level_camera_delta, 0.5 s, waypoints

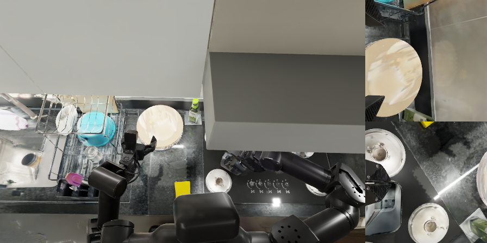R 229 1148 328, -25 94 24, 57 -5 82, 3. L -175 1069 438, 11 59 80, 99 0 -14, 103. Camera 1279, 1 90 43, 100 -1 0

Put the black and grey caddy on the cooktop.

R554496501501501500497
